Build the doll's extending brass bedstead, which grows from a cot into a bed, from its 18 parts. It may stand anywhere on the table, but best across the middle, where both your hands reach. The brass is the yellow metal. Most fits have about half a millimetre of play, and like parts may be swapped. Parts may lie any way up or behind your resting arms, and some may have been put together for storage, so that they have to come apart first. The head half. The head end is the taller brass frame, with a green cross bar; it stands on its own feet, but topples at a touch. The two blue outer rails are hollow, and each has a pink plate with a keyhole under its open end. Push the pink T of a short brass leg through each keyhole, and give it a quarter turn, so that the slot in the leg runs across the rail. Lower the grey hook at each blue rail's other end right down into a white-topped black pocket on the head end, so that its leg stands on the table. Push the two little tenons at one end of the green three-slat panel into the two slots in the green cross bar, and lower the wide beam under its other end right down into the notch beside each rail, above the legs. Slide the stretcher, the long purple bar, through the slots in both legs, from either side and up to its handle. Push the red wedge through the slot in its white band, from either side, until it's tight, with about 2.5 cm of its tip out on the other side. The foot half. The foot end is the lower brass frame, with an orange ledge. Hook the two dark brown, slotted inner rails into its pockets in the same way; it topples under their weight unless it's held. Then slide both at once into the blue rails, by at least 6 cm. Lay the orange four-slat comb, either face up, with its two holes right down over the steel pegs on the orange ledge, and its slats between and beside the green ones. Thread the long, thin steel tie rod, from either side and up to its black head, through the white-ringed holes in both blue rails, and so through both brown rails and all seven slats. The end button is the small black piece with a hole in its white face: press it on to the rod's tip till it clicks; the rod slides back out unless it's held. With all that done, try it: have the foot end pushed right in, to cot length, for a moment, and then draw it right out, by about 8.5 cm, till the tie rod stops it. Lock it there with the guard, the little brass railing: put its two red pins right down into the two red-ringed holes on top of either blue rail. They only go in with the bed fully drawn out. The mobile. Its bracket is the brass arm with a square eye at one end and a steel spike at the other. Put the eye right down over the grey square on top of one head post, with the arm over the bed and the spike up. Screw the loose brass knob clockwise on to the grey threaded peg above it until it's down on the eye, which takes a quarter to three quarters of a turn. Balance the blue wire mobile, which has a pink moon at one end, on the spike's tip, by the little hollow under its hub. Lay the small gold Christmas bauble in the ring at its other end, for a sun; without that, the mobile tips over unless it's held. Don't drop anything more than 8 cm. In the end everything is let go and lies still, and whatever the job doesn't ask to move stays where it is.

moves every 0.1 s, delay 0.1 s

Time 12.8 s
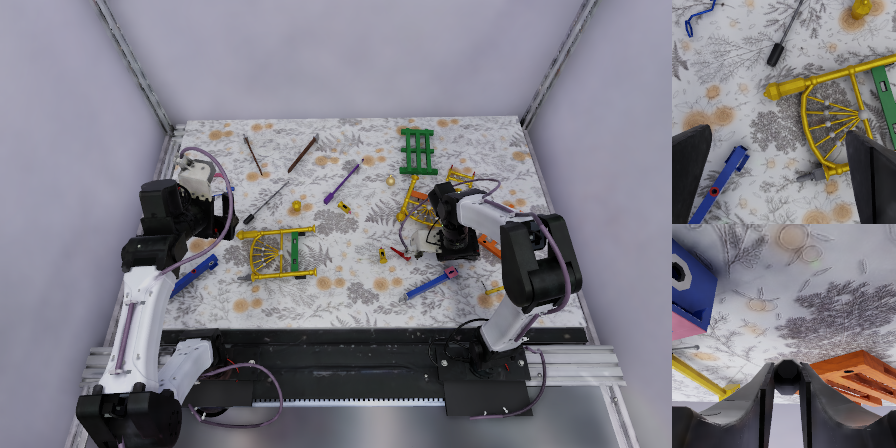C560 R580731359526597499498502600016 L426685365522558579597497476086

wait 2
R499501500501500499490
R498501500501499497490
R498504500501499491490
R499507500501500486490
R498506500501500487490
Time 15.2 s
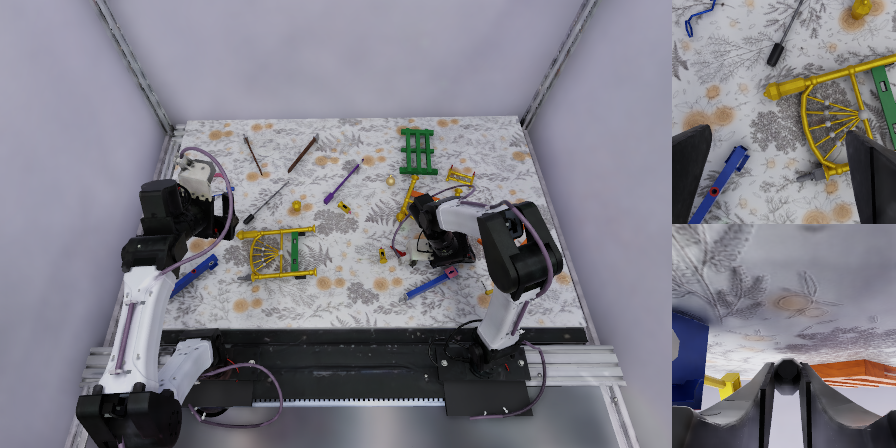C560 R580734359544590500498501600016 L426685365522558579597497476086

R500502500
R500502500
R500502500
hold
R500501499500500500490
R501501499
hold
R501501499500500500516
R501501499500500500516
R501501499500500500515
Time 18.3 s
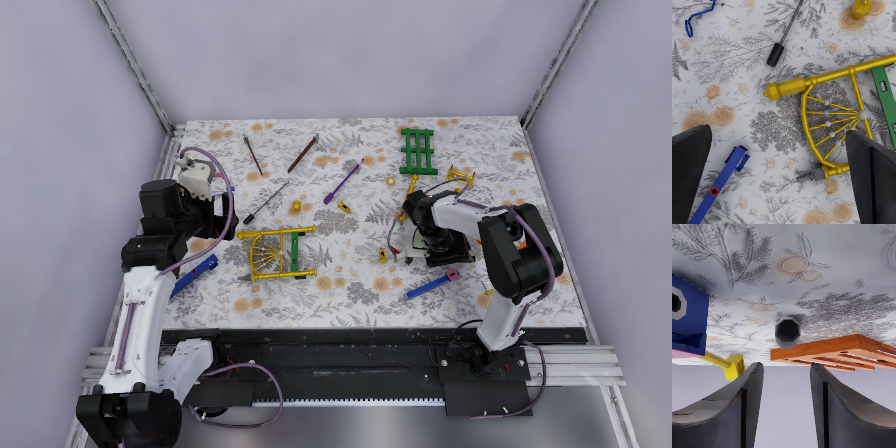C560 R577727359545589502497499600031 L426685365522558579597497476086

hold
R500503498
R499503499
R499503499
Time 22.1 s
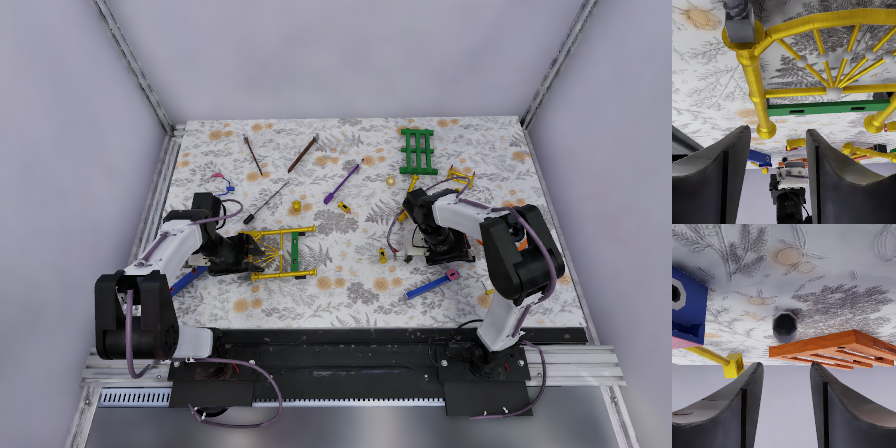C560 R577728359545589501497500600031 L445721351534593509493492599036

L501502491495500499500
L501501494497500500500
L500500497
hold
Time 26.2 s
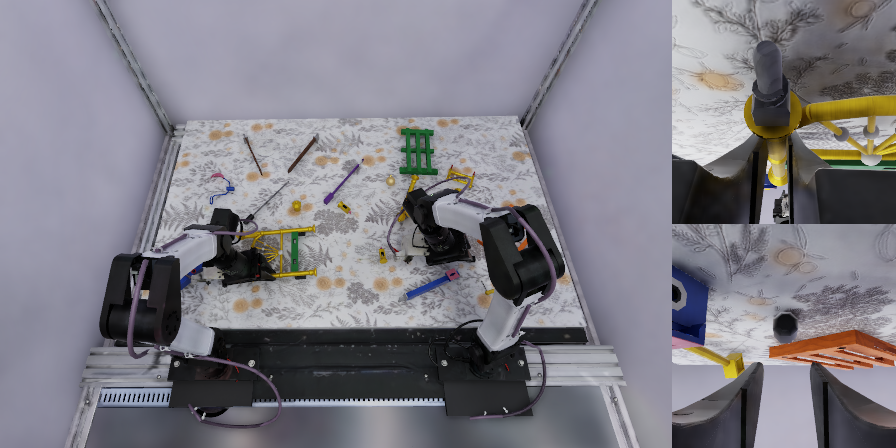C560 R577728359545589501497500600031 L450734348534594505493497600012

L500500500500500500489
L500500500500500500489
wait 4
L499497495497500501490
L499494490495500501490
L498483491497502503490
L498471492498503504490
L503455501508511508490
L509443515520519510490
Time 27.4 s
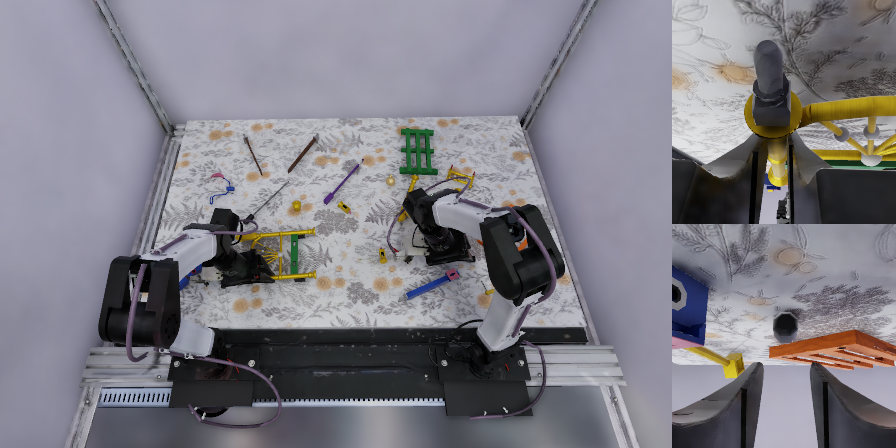C560 R577728359545589501497500600031 L449730344529596500497501600012

L518437525531527511490
L523438527536531512490
L524444521537532514490
L524448517537532515490
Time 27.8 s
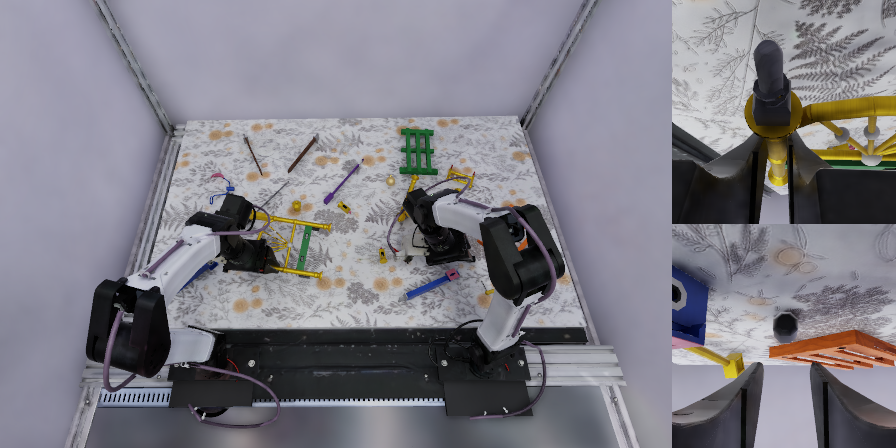C560 R577728359545589501497500600031 L456718347522596517524478595012

L523448515538530516490
L524445517540529516490
L524443517543528516490
L524442517544526516490
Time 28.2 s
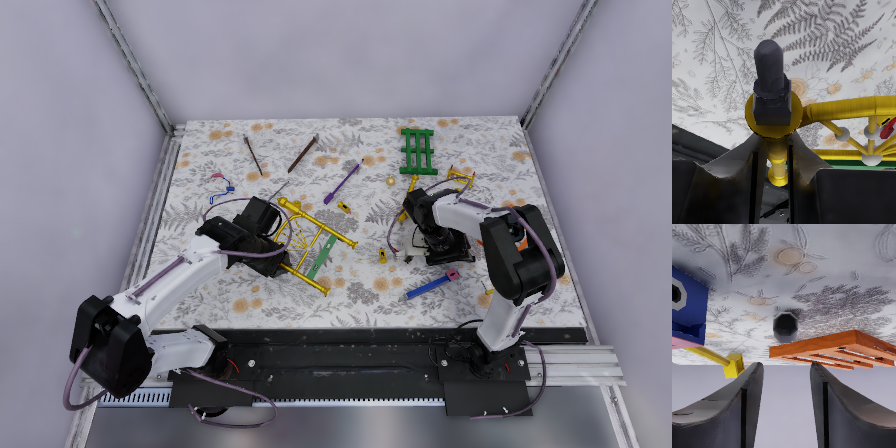C560 R577728359545589501497500600031 L463710344516592535559463572012

L523442516545524516490
L524440516547522515490
L524442516548519515490
L522443514548516515490
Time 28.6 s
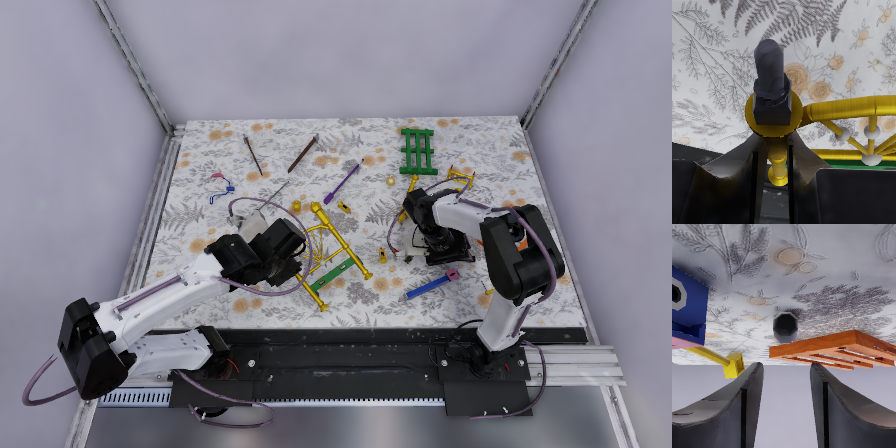C560 R577728359545589501497500600031 L469705340513581557585461535012

L518450512548513516490
L513457509547509517490
L507469507546506517490
L503479504544504518490
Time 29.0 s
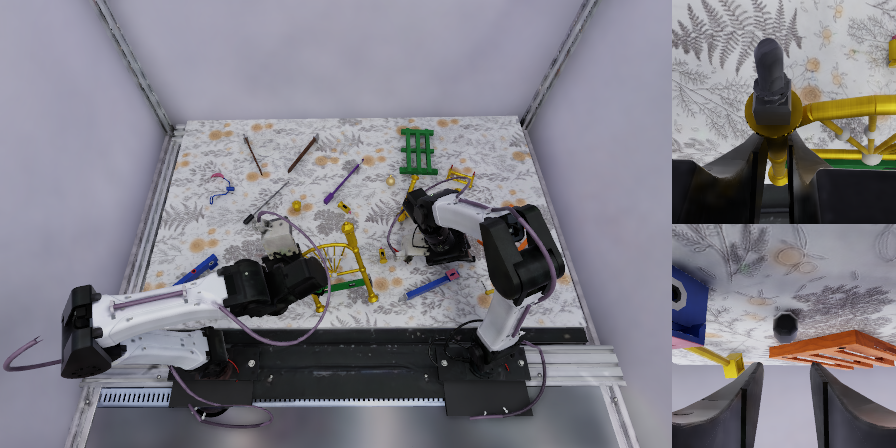C560 R577728359545589501497500600031 L475700336515559579597475501012

L500494503538503516490
L499503502533503514490
L499497505525500507490
L501489508519498500490
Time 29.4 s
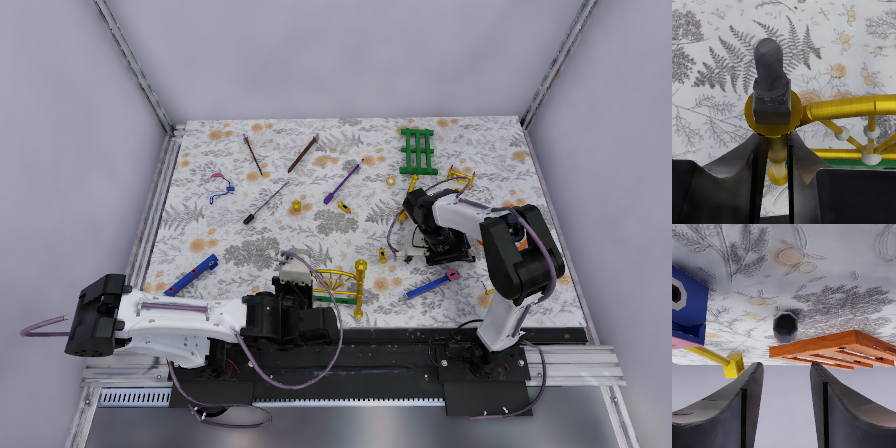C560 R577728359545589501497500600031 L473707333513540591599499487012

L503482508513497497490
L501483508510497496490
L501483508509497497490
L501483508509497497490
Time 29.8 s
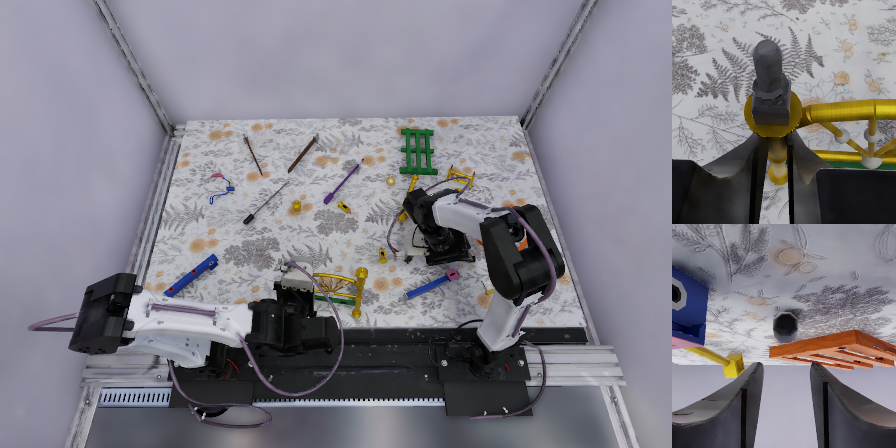C560 R577728359545589501497500600031 L474707333513537592599499486012

L501483508509497497490
L501483507509497497490
L501484507509497496490
L501486506508497496490
L501488505506498496490
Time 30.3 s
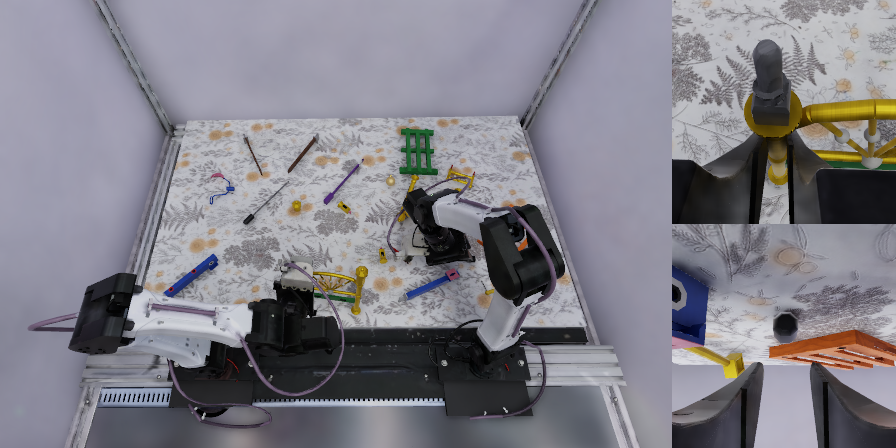C560 R577728359545589501497500600031 L474705335512533594599500487012

L501492503504498497490
L501495501
L501497500
hold
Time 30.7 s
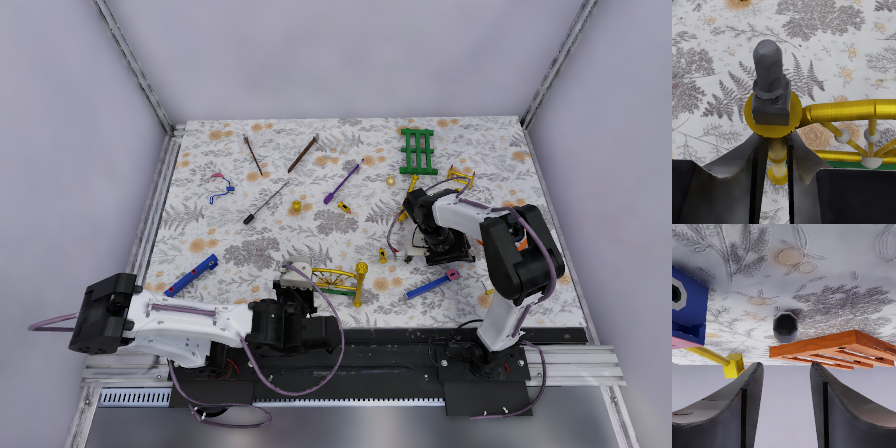C560 R577728359545589501497500600031 L474703336511529595599499489012

hold
hold
hold
hold
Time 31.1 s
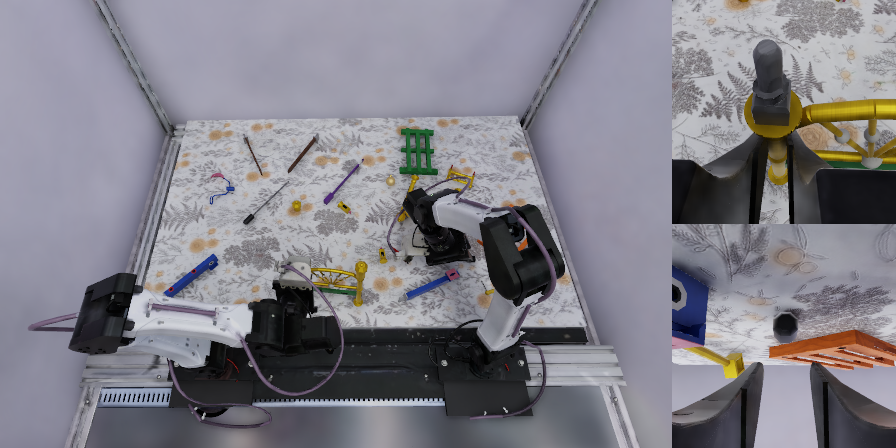C560 R577728359545589501497500600031 L474703336511529595599498489012

hold
hold
L502499500
hold
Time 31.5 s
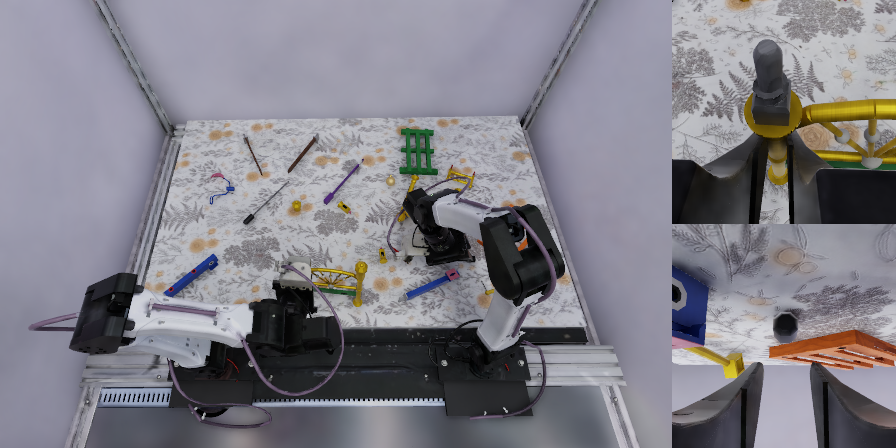C560 R577728359545589501497500600031 L474703336511529595599498489012

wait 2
L501502500
L500504500
L500507500
L500510500500499500490
L499513500
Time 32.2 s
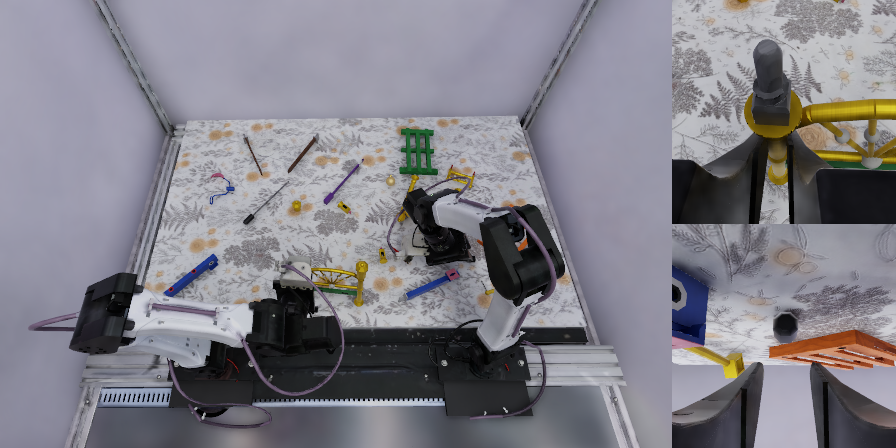C560 R577728359545589501497500600031 L474703336511529595599497489012

L498514500
L497513500500498500490
L496514500
L496514500
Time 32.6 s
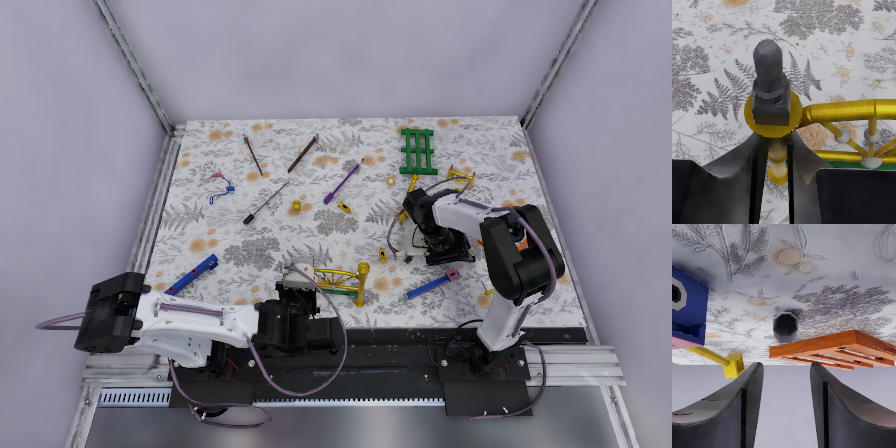C560 R577728359545589501497500600031 L475705336510529595600498491012

L495512500
L494509500
L494509500
L493509500
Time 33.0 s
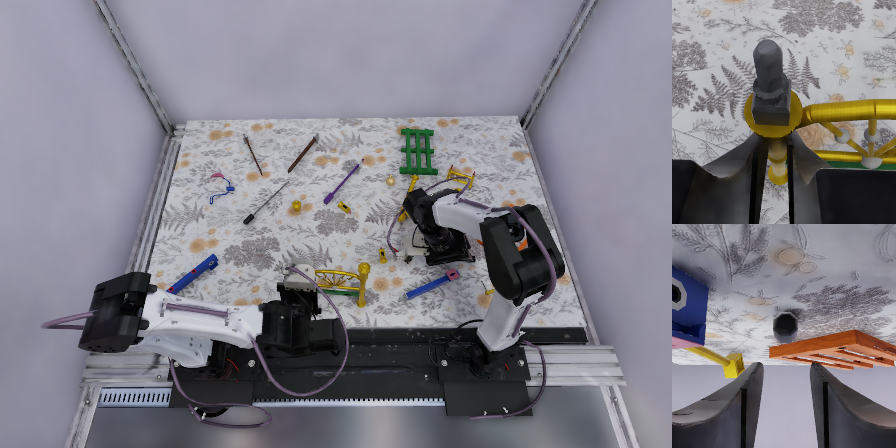C560 R577728359545589501497500600031 L475706336509529595600497491012

L493509500
L494508500
L496504500
L497503500
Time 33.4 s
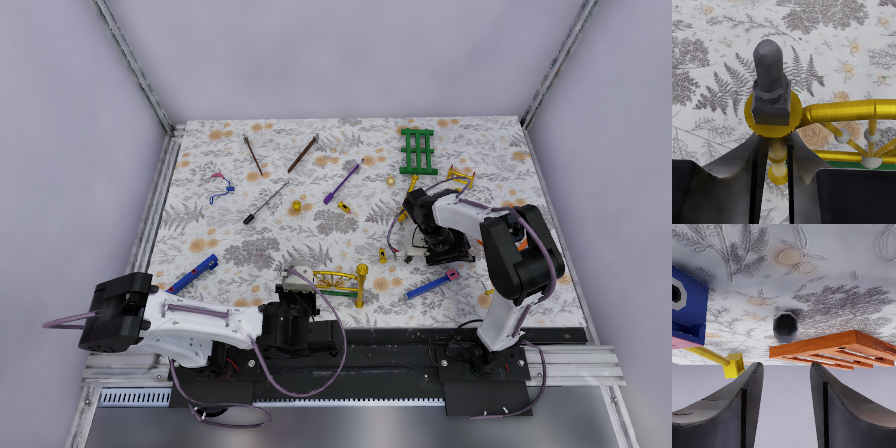C560 R577728359545589501497500600031 L474707335509529595600497491012

L498503500
L498503500
L498503500
L498503500
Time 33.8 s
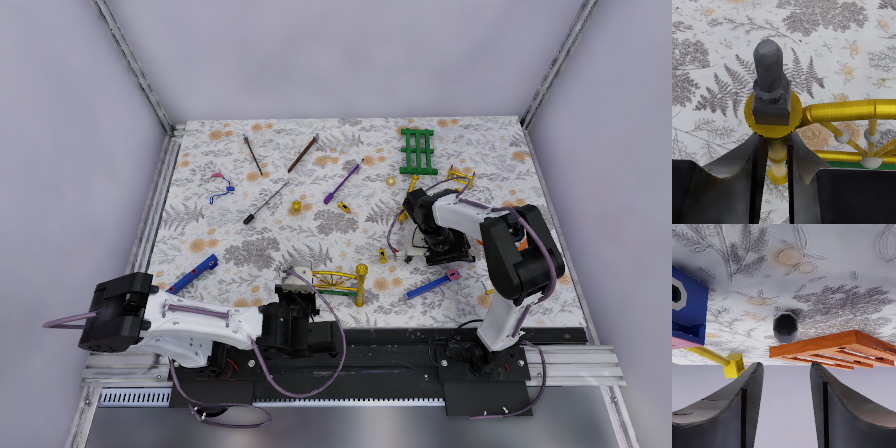C560 R577728359545589501497500600031 L474707336509527596600497492012

L498503500
L498503500
L499503499
L499503499
L499503499
L499502499
L499502499
L499502499
L499501500
L499501501500500500490
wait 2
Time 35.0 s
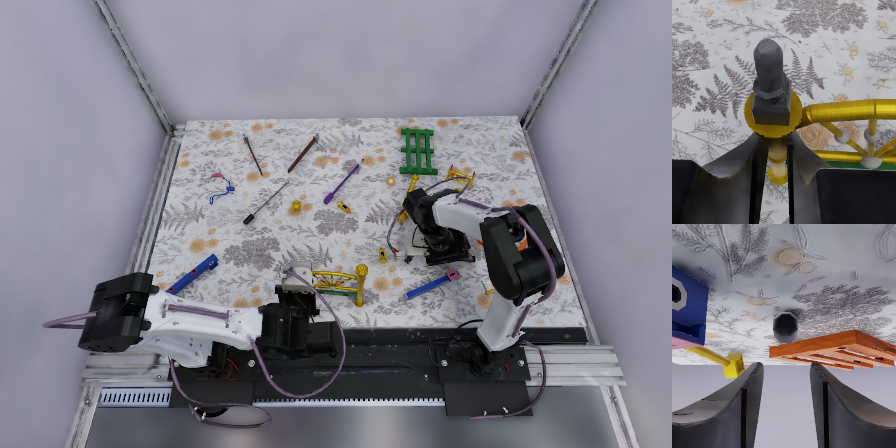C560 R577728359545589501497500600031 L474707336509527596600497491012

L499500501500499500516
L499500501500499500516
L499500501500499500515
hold
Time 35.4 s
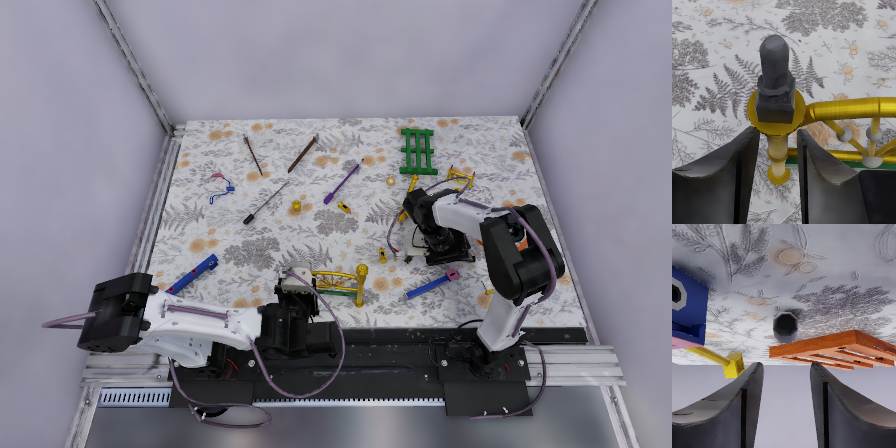C560 R577728359545589501497500600031 L474708336510528596600496491026

L500499501
L500498501
L500498501
L500497500
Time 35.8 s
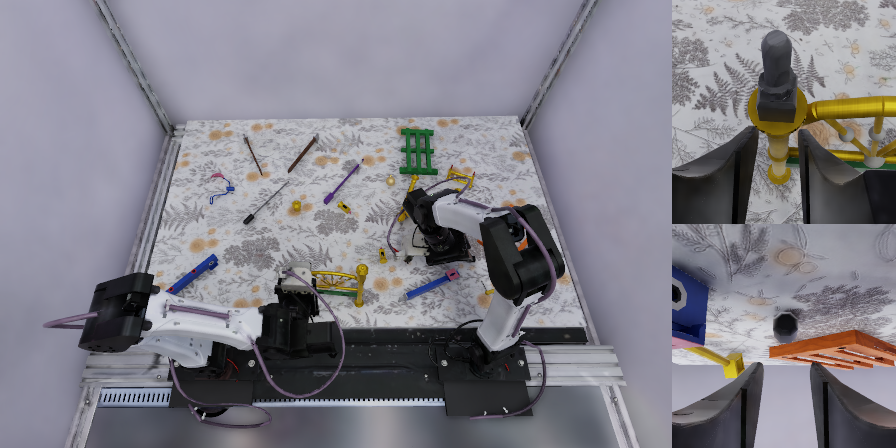C560 R577728359545589501497500600031 L474708336509528596600497492026

L500497499
L498497497
L496497494500499500500
L497495490
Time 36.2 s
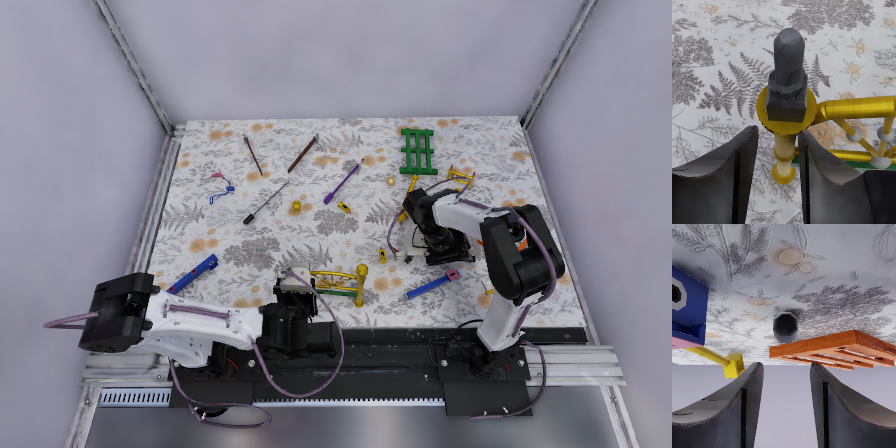C560 R577728359545589501497500600031 L472709335507528596600497493026

L499492488
L500491487
L500489488
L500490490501500497500
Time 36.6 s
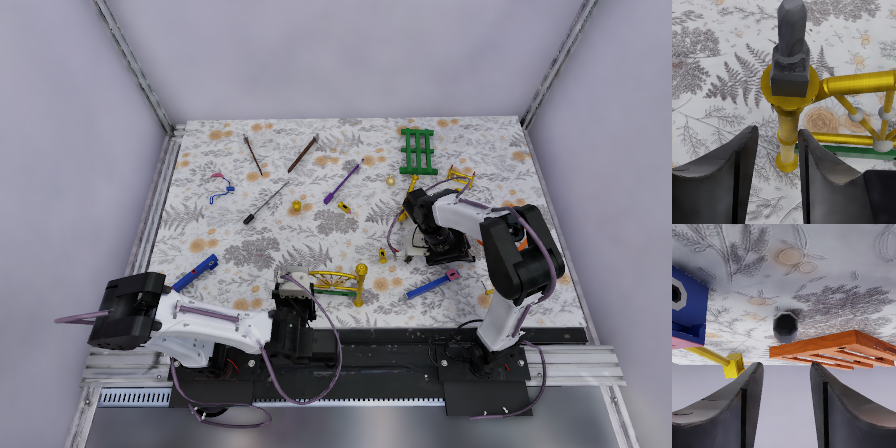C560 R577728359545589501497500600031 L472708332507529596600498494026

L502490491
L504491492501501498500
L507491492
L507492493501502499500
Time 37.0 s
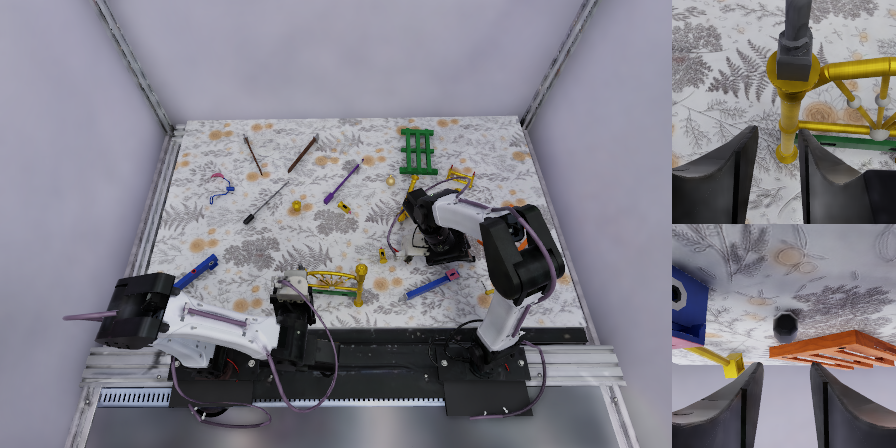C560 R577728359545589501497500600031 L472707330507528596600497494026

L506493495
L504493496
L504494497
L505494497
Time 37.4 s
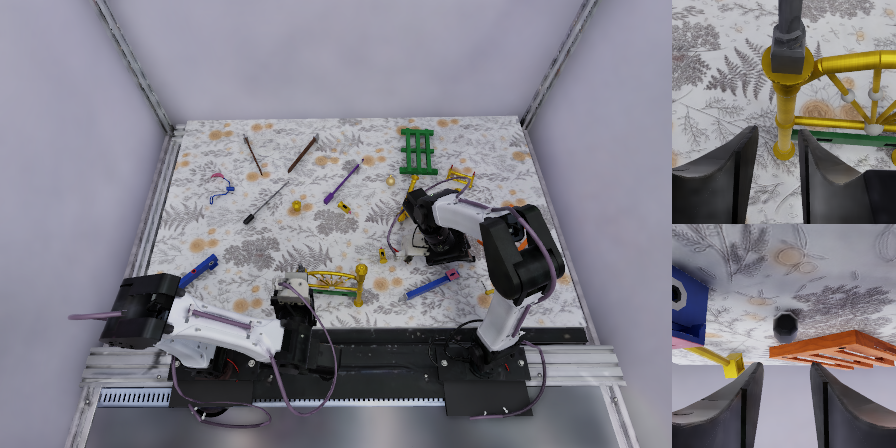C560 R577728359545589501497500600031 L472707329507528596600497494026

L505494498
L505495498
L503496499
L501498500
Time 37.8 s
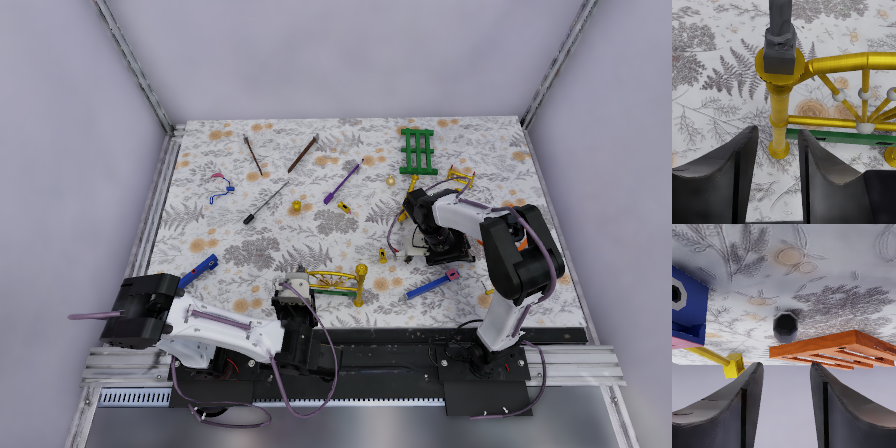C560 R577728359545589501497500600031 L473706329508528596600496493026

hold
hold
hold
R495495498503505501506 L498502493495502508510
R490491496506510503506 L495505486490503516510
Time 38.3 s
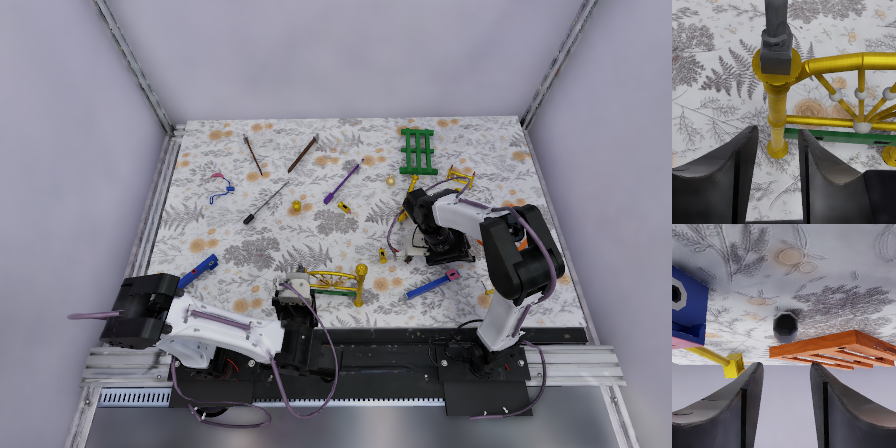C560 R577728359545589501499500600034 L474706328508529595600498492032

R474480500517517508505 L514497470479510520508
R457469506526522514500 L532489457469516521500
R444462510533527520500 L545474458465522518500
R439460512537531525500 L547466464464528517500
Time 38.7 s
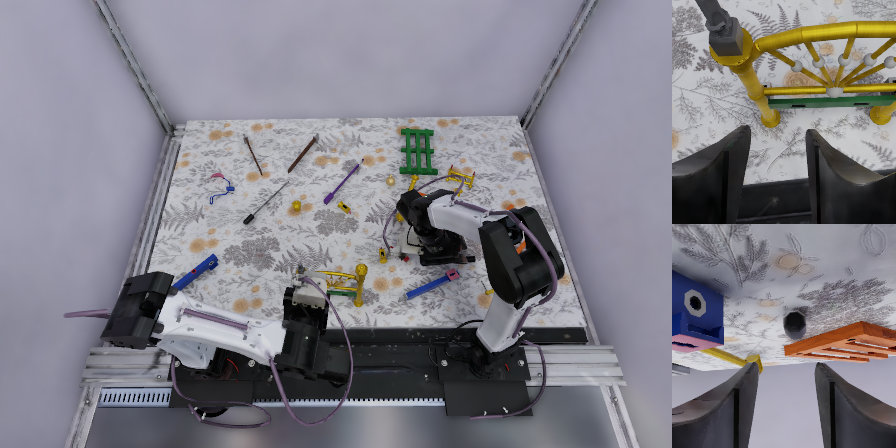C560 R566722359539591512515480597036 L485697318516552584597506477036

R441465506534535529500 L538462481470533517500
R442472501530536531500 L534458494475536514500
R441477500526537533500 L525455513483538511500
R439477501525538535500 L521451524488540508500
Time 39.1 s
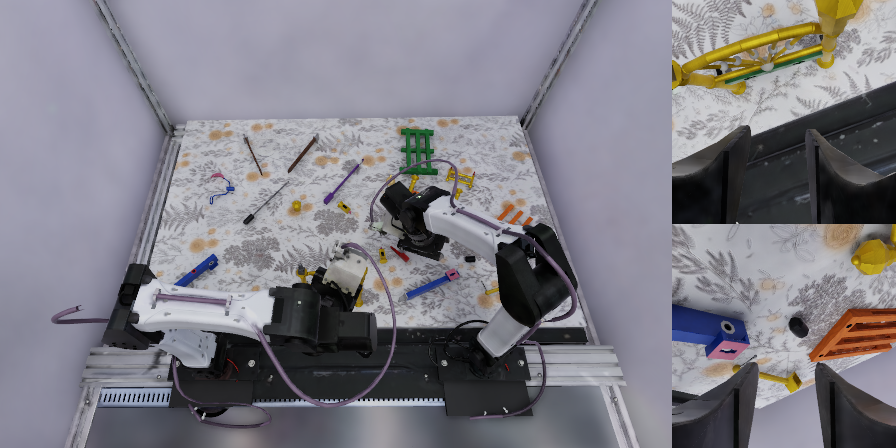C560 R553716356525593526547464581036 L493684320526572564587512451036

R437479503523540537500 L508454541495538508500
R436481504521541539500 L500455552500537507500
R436484506518542540500 L486466561503532508500
R435487508516542541500 L476473566505528509500
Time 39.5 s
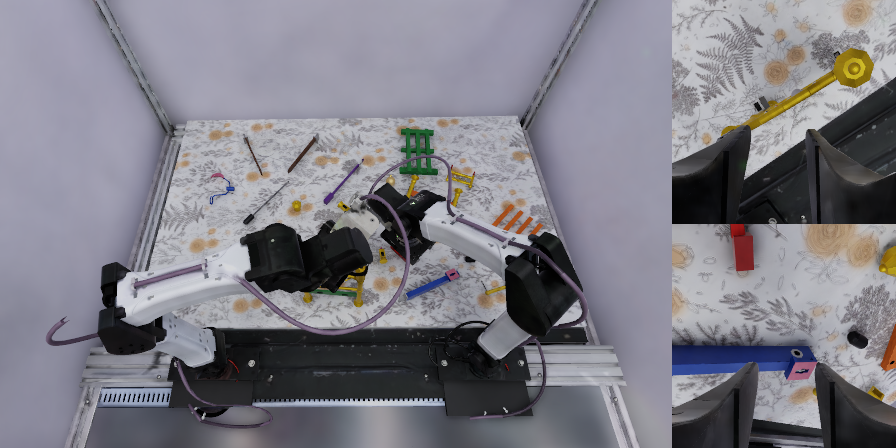C560 R539716353513593534580470552036 L487674339529579554571520433036

R436494513513541540500 L465483565505523510500
R436501517511539540500 L459490563504519511500
R452512517507532530500 L453500556502515511500
R468525515502524521500 L448507551499512511500
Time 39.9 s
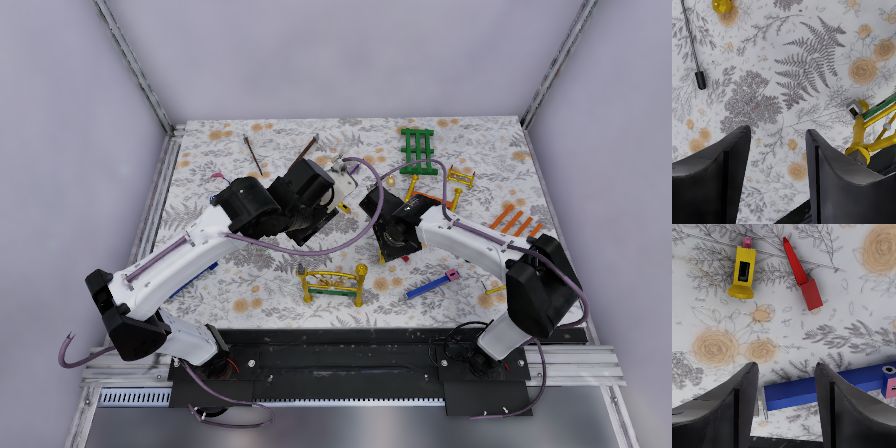C560 R527717355501591541597489522036 L471673357522582553562530428036

R481525509500515512500 L443518542495509511500
R487517506500509508500 L438528535491507512500
R487503507502505508500 L435539524487505511500
R486496509504503508500 L433547515484503510500
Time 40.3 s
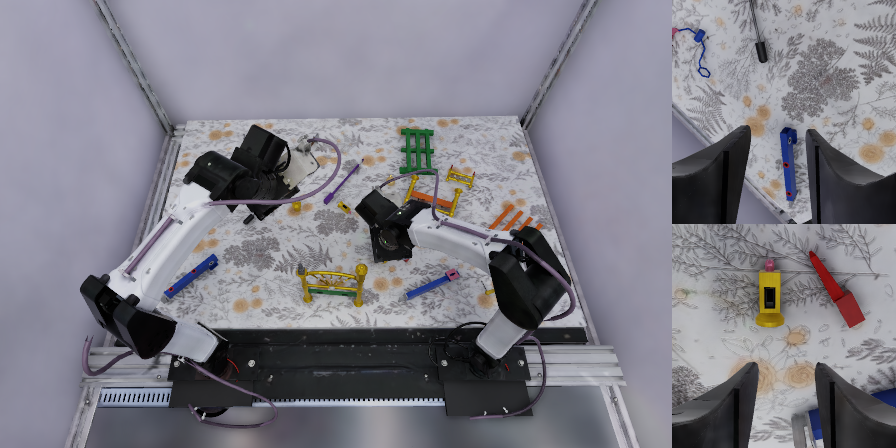C560 R525724355502593538599493512036 L448678369508587548559535427036

R487496508503502507500 L433552503481501507500
R488497507503501507500 L434553496480499505500
R490497506503501506500 L436555486479498502500
R493497505502500504500 L439557479478496500500
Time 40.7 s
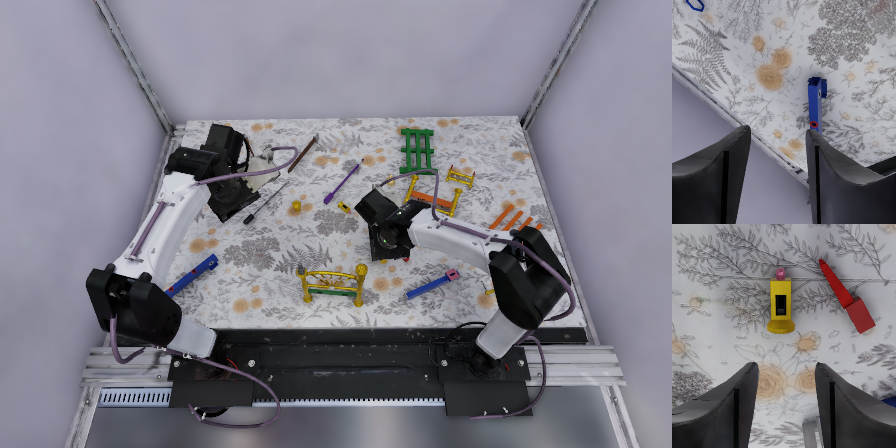C560 R522724357498592540599497510036 L423692369494595529561527425036

R497498503 L445560471479495497500
L450562466480493495500
L464562462482493493500
L475559464485493492500
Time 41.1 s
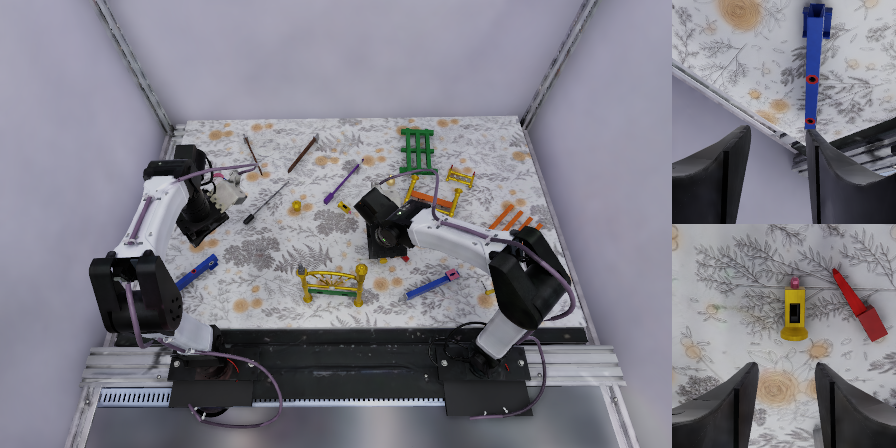C560 R521724357496591540599500510036 L402710355491600501570507429036

L491543478492496492500
L500528490497498493500
L506515501502500494500
L507511504503500494500
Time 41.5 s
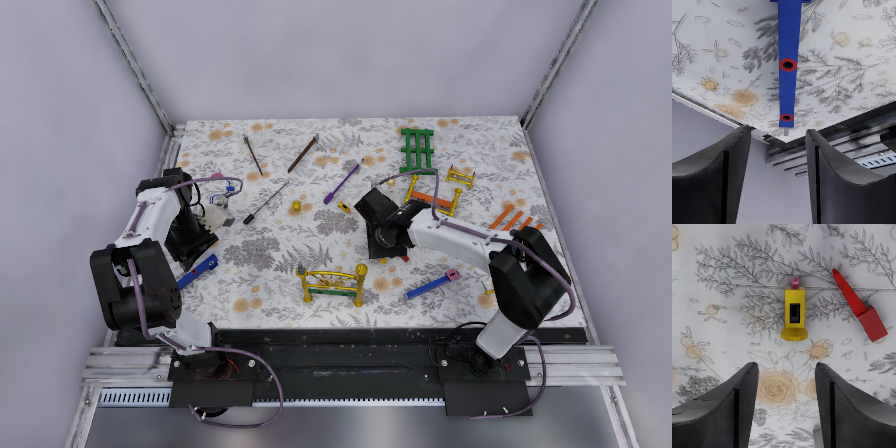C560 R521724357496591540599500510036 L399717350492600494572502431036

L508511502502500494500
L508510501502500494500
L508510500502500494500
L508510500501500494500
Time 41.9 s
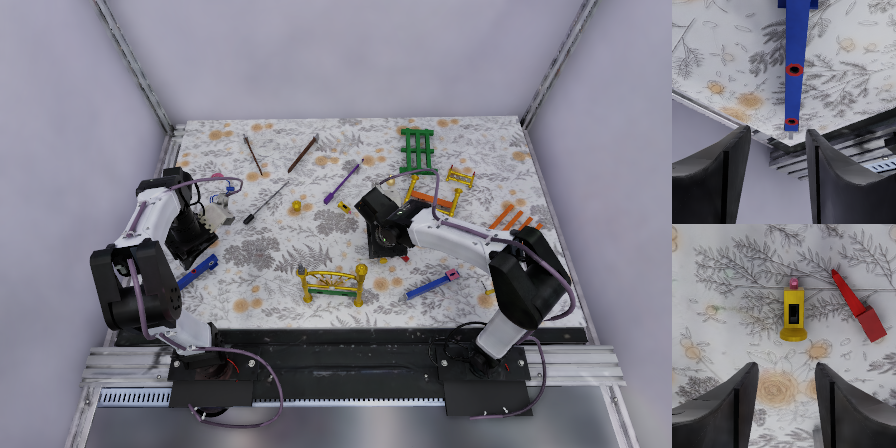C560 R521724357496591540600500510036 L400718351493600495572501431036

L507508500501500495500
L504504502502499496500
L502502502
hold
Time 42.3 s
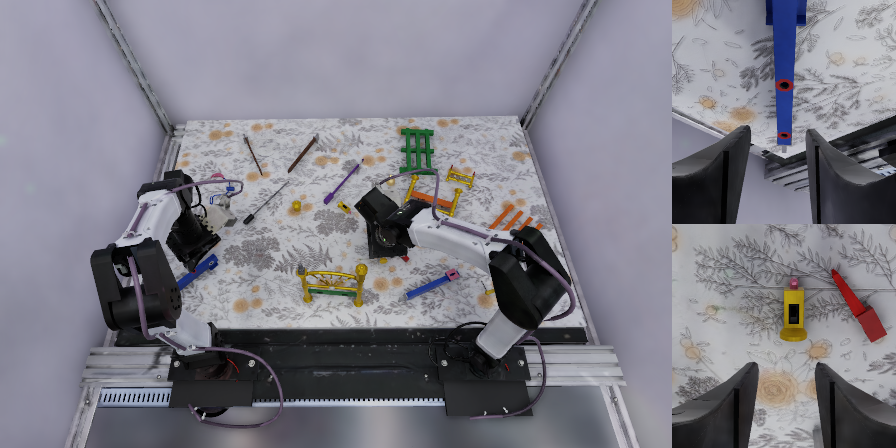C560 R521724357496591540599500510036 L401720351498600496572499431036

hold
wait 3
L499503504502500501500
L499507508504500501500
L499517507503500500500
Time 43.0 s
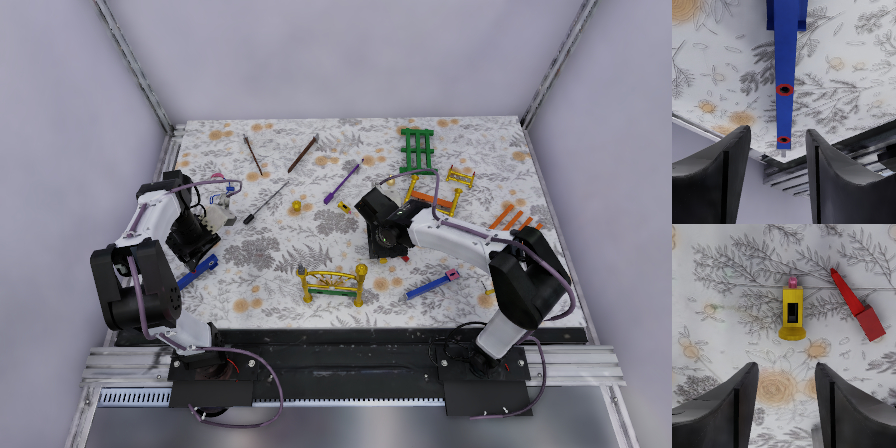C560 R521724357497592540599499510036 L401721351498600498573500431036

L499522505
L499524503
L499523502
L499519503
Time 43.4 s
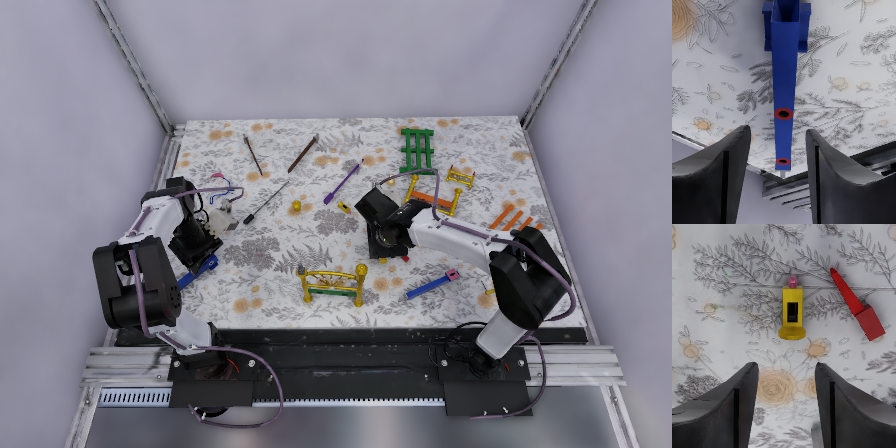C560 R521724357497592540599499510036 L401727351498600498573500431036

L499515504501500499500
L499512504
L499509503
L500509500499500500500
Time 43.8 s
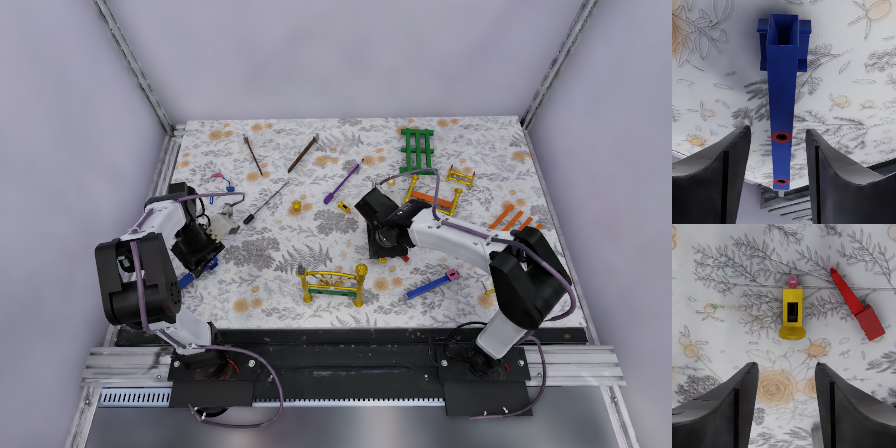C560 R521724357497592540599499510036 L401730351499600499573500431036

L501509498
L501510497497500499500
L501508497
L501506499
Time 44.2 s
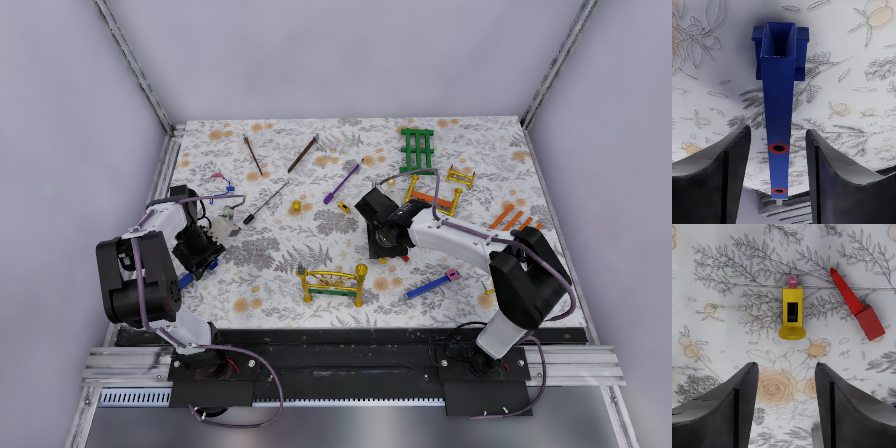C560 R521724357497592540599499510036 L401732350499600497573498431036

L500504499
L500503500
L500502499
L500502500
L500502500
hold
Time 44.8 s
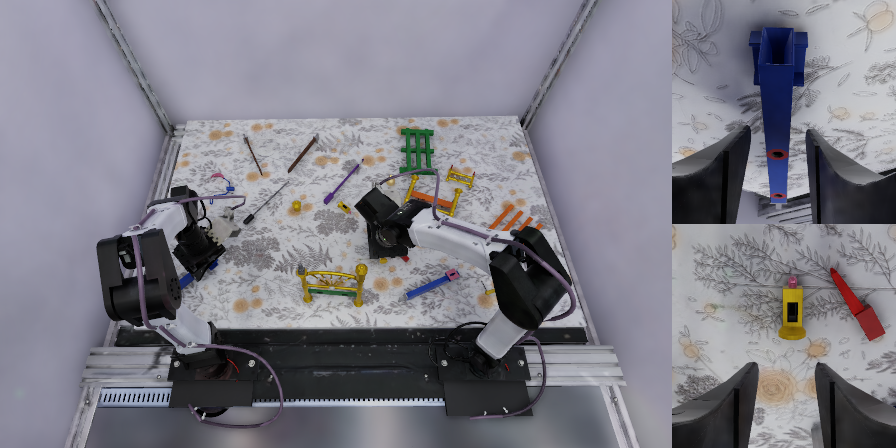C560 R521724357497592540599499510036 L401733350499600496573498431036

hold
hold
L500499500501500500464
L500499500501500500464
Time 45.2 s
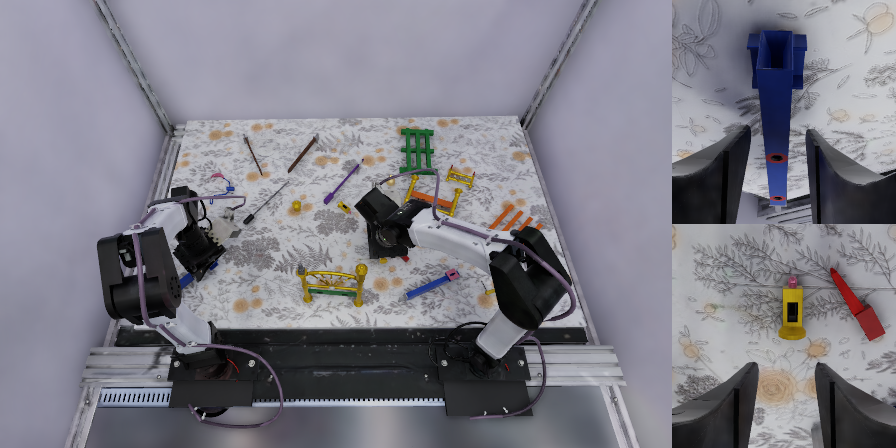C560 R521724357497592540599499510036 L401733350500600496573498431025

L500499500500500500475
L500499500500500501488
L500499500501500501488
L500500501501500501488
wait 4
L500496495498500500490
L501493491496500500490
L500484494497500500490
L500475498499500500490
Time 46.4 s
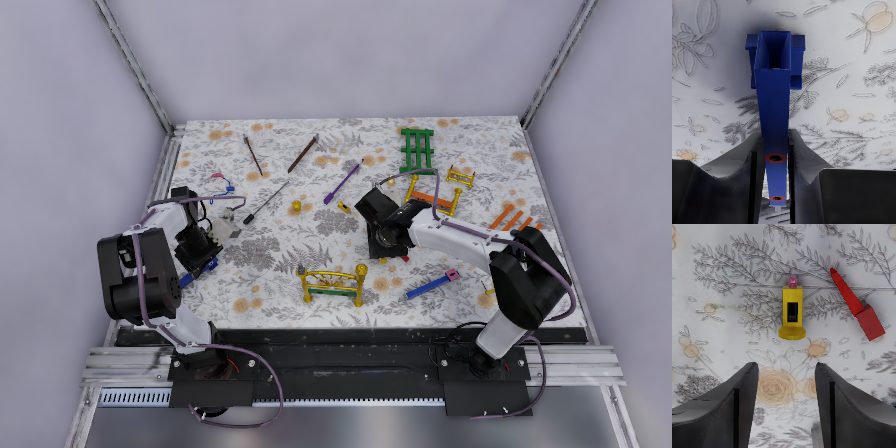C560 R521724357497592540599499510036 L401733349500600495573496431013

L499474500
L498475507503500501490
L498480508503500501490
L499485505
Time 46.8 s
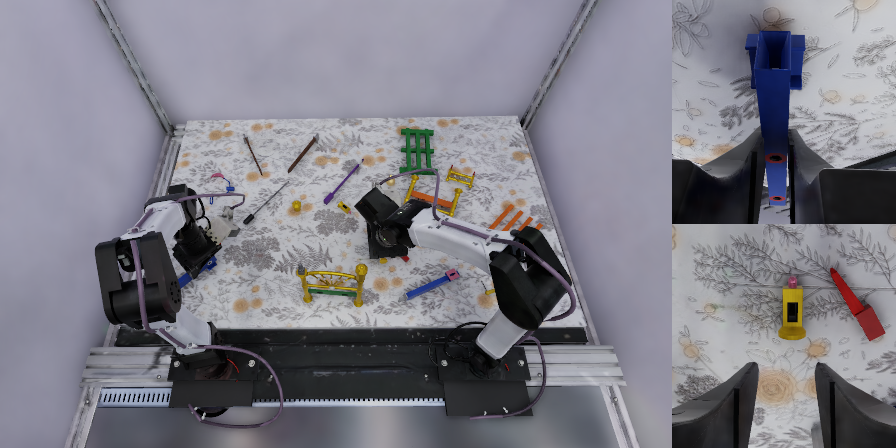C560 R521724357497592540599499510036 L401730349500600495573497431013

L499487505
L498487506
L498487506
L498487506
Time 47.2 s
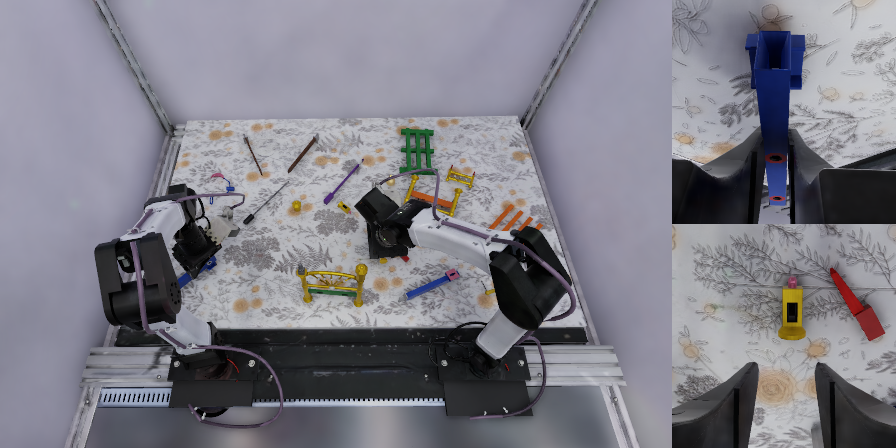C560 R521724357497591540599499510036 L402729349500600495573496431013

L499489506
L499493503
L500497500
hold
